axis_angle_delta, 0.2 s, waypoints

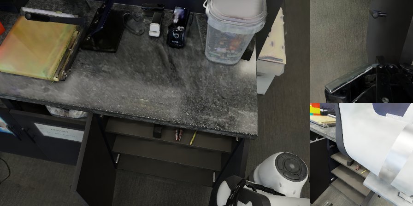R 538 -231 205, 9 0 -100, -2 100 0, 0. Camera 228 6 1110, 54 14 -83, 24 -97 0

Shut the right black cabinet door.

position: 0.0 1.2 0.0; rotation: -0.82 -0.51 -0.26 0.2
